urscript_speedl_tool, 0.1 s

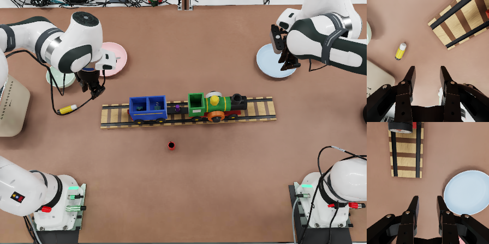R 373 792 542, 1 100 0, -11 0 99, 31. L -376 848 453, -29 94 -16, 78 14 -61, 44. Camera 1035, -1 93 36, 100 1 0

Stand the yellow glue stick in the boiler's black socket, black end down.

speedl(in_tool([0.000, 0.000, 0.000, 0.00, 0.00, 0.00]), a=5) # right
rq_move(165) # right
speedl(in_tool([-0.064, -0.126, 0.196, 0.15, -0.35, 0.72]), a=5) # left
rq_move(127) # left
